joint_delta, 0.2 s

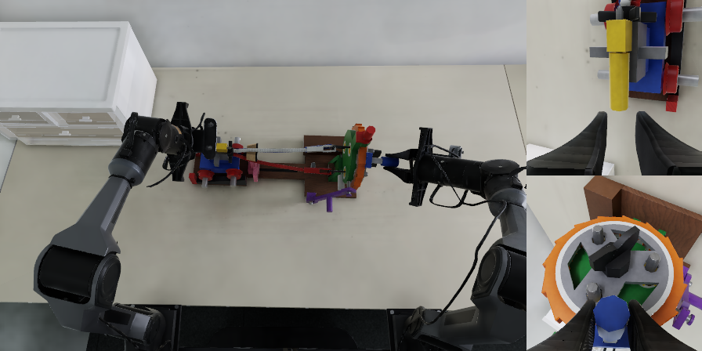R joints -20 94 -50 65 59 21, 349 -242 170, 43 66 -61, -86 8 -51, 21. L joints -12 94 -73 -4 51 85, 382 206 188, 36 -11 -92, -93 5 -37, 18. Camera -11 4 989, 37 5 -93, 2 -100 -4

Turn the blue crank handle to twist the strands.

R512539422485507552494 L500500500500500500499
